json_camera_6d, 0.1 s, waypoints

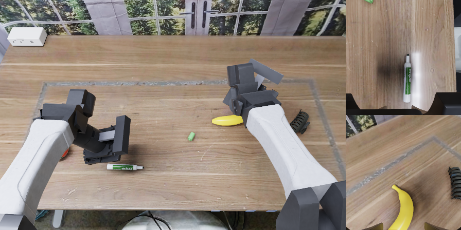R 225 -24 768, 43 -18 88, 80 53 -28, 69. L -195 115 721, 40 41 82, 0 89 -45, 42. Camera 765, -1 -50 -87
{"right": {"position": [0.225, -0.024, 0.768], "rotation": [0.418, -0.828, -0.374, 0.800, 0.531, -0.280], "gripper": 0.069}, "left": {"position": [-0.195, 0.115, 0.721], "rotation": [0.916, -0.178, -0.360, -0.002, 0.894, -0.447], "gripper": 0.042}}

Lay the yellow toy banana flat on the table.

{"right": {"position": [0.225, -0.013, 0.783], "rotation": [0.416, -0.836, -0.358, 0.791, 0.527, -0.311], "gripper": 0.070}, "left": {"position": [-0.188, 0.133, 0.726], "rotation": [0.914, -0.193, -0.357, -0.019, 0.859, -0.512], "gripper": 0.042}}
